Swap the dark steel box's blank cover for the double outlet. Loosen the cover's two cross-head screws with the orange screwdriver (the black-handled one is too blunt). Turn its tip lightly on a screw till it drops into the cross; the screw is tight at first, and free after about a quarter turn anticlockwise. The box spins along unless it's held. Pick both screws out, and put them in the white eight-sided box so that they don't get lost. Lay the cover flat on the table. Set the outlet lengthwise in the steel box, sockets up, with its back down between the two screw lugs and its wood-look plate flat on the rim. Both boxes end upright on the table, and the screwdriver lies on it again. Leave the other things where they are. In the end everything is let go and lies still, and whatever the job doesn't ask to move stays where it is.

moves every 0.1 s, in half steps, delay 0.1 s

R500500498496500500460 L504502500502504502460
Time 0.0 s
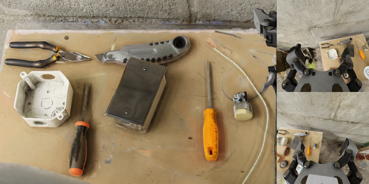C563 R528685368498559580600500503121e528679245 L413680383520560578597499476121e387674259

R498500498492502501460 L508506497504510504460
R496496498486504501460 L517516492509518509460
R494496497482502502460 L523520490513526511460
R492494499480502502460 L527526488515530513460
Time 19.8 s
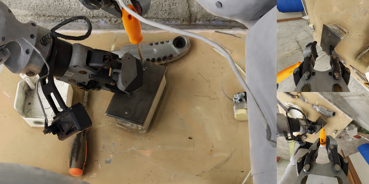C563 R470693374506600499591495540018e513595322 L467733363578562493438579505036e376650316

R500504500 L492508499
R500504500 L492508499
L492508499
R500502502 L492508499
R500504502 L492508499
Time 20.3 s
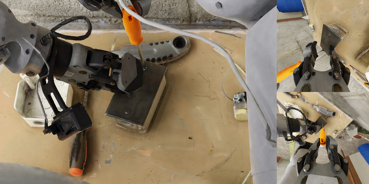C563 R470694374506600499591495540018e513595322 L467733363578562493438579505036e376650316

R500504500 L492508499
L492508499
R500502498e508510501 L492508499
R500504496e508510501 L492508499
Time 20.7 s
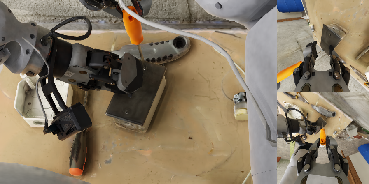C563 R470694374507600499591494540018e513596322 L467733363578562493438579505036e376650316

R500504496 L492508499
R502504498 L492508499
R500504498 L494508499
R500502498 L494508499
R500502496 L494508499
R500504496 L494508499
R500502498 L494508499
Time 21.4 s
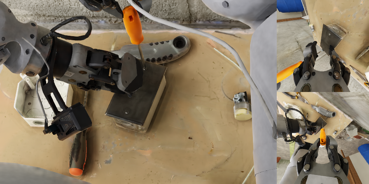C563 R470694374506600499592494540018e514596322 L467733363578562493438579505036e376650316

L494508499
L494508499
L494508499
L494508499
L494508499
L494508499
R500502498500494500490 L494508499
R500504496500490500490 L494508499
R500504496500482498490 L494508499
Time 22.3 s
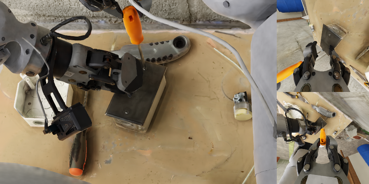C563 R470695374506600499591495541018e514597322 L467733363578562493438579505036e376650316

R500504496500476498490 L494508499
R500502496500472498490 L494508499
R500502496500470498490 L494508499
R500504496500470498490 L494508499
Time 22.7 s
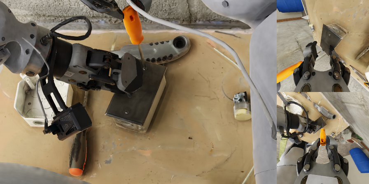C563 R470695374506600501584494555018e513596322 L467733363578562493438579505036e376650316

R500502496500470500490e508506501 L494508499
R500502496500470500490e510506501 L494508499
R500502496498474500490 L494508499
R500502496498474498490 L494508499
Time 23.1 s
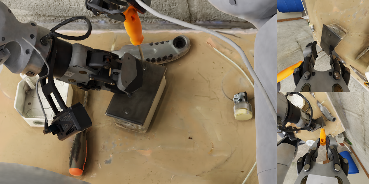C563 R470695374506600502568494573018e514596322 L467733363578562493438579505036e376650316

R500502496500474498490 L494508499
R500502496500474500490 L494508499
R500502496500474500490 L494508499
R500502498500474500490 L494508499
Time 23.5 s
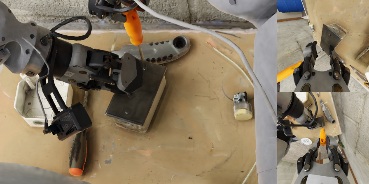C563 R470695374506600503553494585018e514596322 L467733363578562493438579505036e376650316

R500502496500474500490 L494508499
R500502496500470498490e508506501 L494508499
R500502496500468498490e510508501 L494508499
R500502496498466500490 L494508499
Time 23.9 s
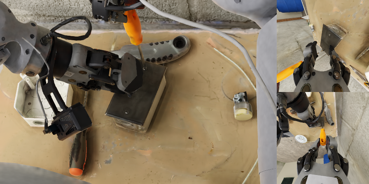C563 R470695374505600505534494594018e515596322 L467733363578562493438578505036e376650316

R502502496498462500490 L494508499
R501502494500460500490 L494508499
R501502494500460500490 L494508499
R501502494500460500490 L494508499
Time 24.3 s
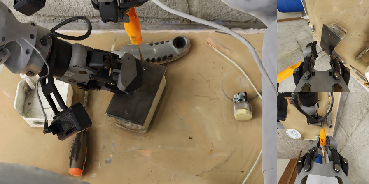C563 R470695374504600506506494600018e516595322 L467733363578562493438578505036e376650316

R501502494500460500490 L494508499
R501502494500462498490 L494508499
R501502494500462498490e514510501 L494508499
R504502496498460500490e518512502 L494508499
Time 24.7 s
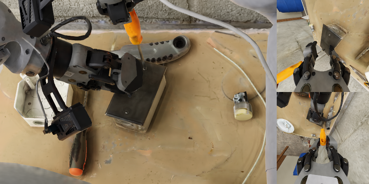C563 R470695374502600507477493597018e517595322 L467733363578562493438578505036e376650316

R504502496498462500490 L494508499
R504502496500462500490 L494508499
R501502494500460500490 L494508499
R504502496498462500490 L494508499
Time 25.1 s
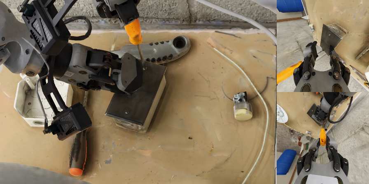C563 R470695374500600508449494586018e520596322 L467733363578562493438578505036e376650316

R504502496498462500490 L494508499
R508502495502460496490 L494508499
R508502495502460496490 L494508499
R508502495500460498490e490484497 L494508499
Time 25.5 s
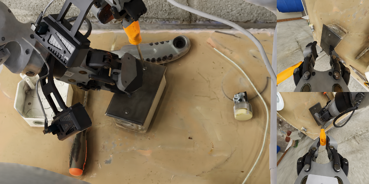C563 R470695374497600507427493568018e518592321 L467733363578562493438578505036e376650316

R508502497500460498490 L494508499
R508500497500460496490 L494508499
R508500497500460498490 L494508499
R508500497500460498490e473472490 L494508499
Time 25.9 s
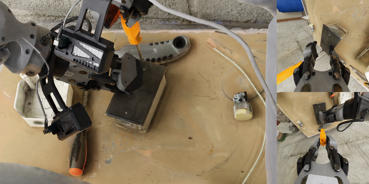C563 R470695374495600506411493544018e517589321 L467733363578562493438578505036e376650316

R508500497502460498490e469472491 L494508499
R508500497502458496490 L494508499
R506500497502460498490 L494508499
R506502499502460498490 L494508499
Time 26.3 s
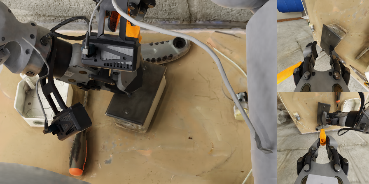C563 R470695374494600504402493517019e513585319 L467733363578562493438578505036e376650316

R508502499500460498490 L494508499
R508502499500460498490 L494508499
R506502499500460498490 L494508499
R506502499502466498490e508506503 L494508499
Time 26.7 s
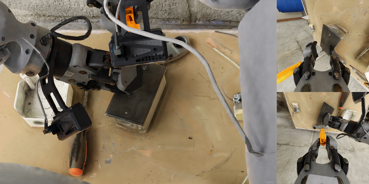C563 R470695374493600503401493487019e512584319 L467733363578562493438578505036e376650316

R504502500502474498490e512506503 L494508499
R502502500500486500490 L494508499
L494508499
L494508499
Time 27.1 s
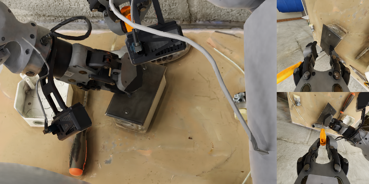C563 R470694374493600502404494472019e513585319 L467733363578562493438578505036e376650316

L494508499
L494508499
L494508499
L494508499
L494508499
L494508499
L494508499
L494508499
L494508499
L494508499
R500502500500512500490 L494508499
R500502500500524500490 L494508499
R500500500500530500490 L494508499
R498500500500534500490 L494508499
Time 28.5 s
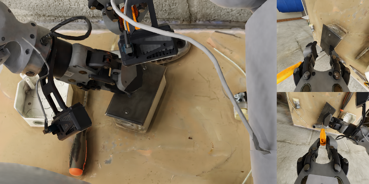C563 R470694374494600503402494483019e513585319 L467733363578562493438578505036e376650316

R498498500500532500490 L494508499
R500496500500530500490 L494508499
R498494500500526500490 L494508499
R496494502500522500490 L494508499
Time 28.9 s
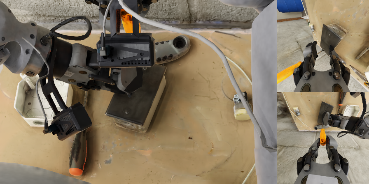C563 R470694374494600504400494506019e514586320 L467733363578562493438578505036e376650316

R498494500500512500490 L494508499
R504496498 L494508499
R504496504 L494508499
R503494508 L494508499
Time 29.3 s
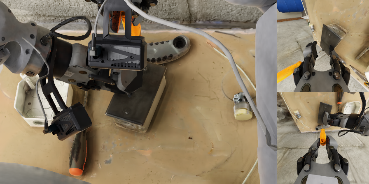C563 R470694374495600504401494513019e515586320 L467733363578562493438578505036e376650316

R501490506502504500490 L494508499
R500486502502506500490 L494508499
R504488498502520500490 L494508499
R508488497502534500490 L494508499
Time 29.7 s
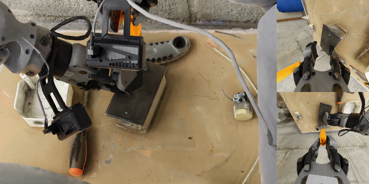C563 R471693373495600504402494518019e515585320 L467733363578562493438578505036e376650316

R509492493500538500490e506484495 L494508499
R511494493500538500490e499480494 L494508499
R514492495502536498490 L494508499
R512490497502536500490 L494508499
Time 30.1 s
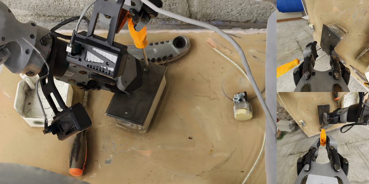C563 R473693371496600505411495545018e517584319 L467733363578562493438578505036e376650316

R510490495502538500490 L494508499
R510488497502538500490e483468487 L494508499
R510490495502538500490e471462485 L494508499
R516488503504536496490 L494508499
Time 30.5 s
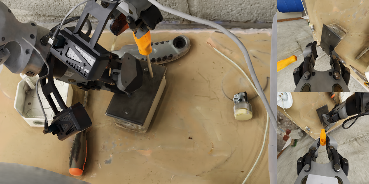C563 R475693368496600505427494568018e517581318 L467733363578562493438578505036e376650316

R508492497502536496490 L494508499
R500492496504536498490 L494508499
R495492492504536498490 L494508499
R495492492502538498490 L494508499
